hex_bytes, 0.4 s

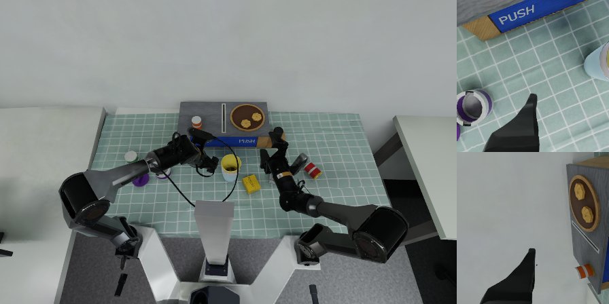R 151 699 461, -24 11 96, -23 96 -16, 82. L -83 756 422, 12 93 34, 93 1 -37, 84. Camera 914, 1 85 52, 100 -2 0

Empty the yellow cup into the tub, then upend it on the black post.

8EA7F676883786D96E3C58A8A048767CB8C58500CF
